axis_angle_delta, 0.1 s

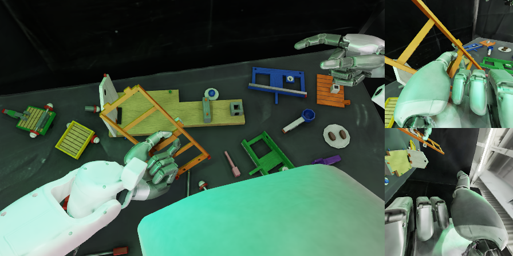R 480 -247 313, -7 99 -13, -83 1 56, 95, tips -61 -42 198, -63 -158 198, -25 -78 97, -5 -81 91, 14 -86 82. L 423 59 185, 67 -73 13, -35 -47 -81, 14, tips -43 82 193, -43 105 193, -27 76 99, -5 78 94, 13 84 84. Camera 159 60 799, 41 -7 -91, -17 -98 0

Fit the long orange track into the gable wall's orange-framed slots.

right gripper: 9.5
left position: 0.7 -0.8 -0.6; rotation: -0.42 0.79 0.44 7.8; gripper: 0.0; thumb: 0.0 0.0 0.0; index: 0.0 0.0 0.0
